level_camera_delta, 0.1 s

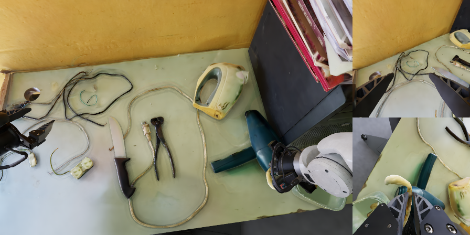R 276 672 146, -12 98 17, -62 -21 76, 11. L -405 649 285, 36 55 75, 89 3 -46, 82. Camera 799, 0 91 40, 100 0 0

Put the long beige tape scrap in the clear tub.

R594510502507551502489
